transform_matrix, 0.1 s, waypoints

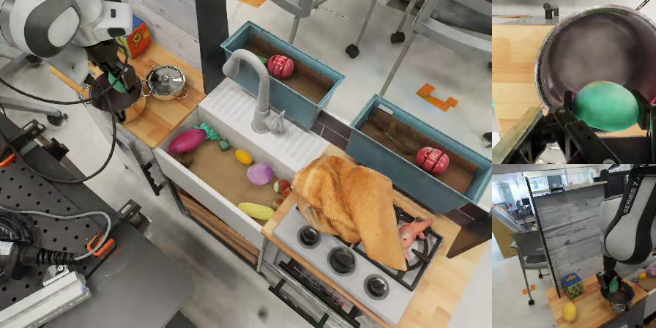R 556 189 71, 6 -1 -100, -7 100 -2, 59. Camera 323 -401 766, 34 29 -90, 65 -76 0
matrix: -0.995 -0.071 0.063 0.556 -0.072 0.997 -0.013 0.189 -0.062 -0.018 -0.998 0.071; gripper: 0.059

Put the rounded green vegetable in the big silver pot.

matrix: -0.995 -0.071 0.065 0.559 -0.072 0.997 -0.004 0.190 -0.065 -0.009 -0.998 0.057; gripper: 0.018
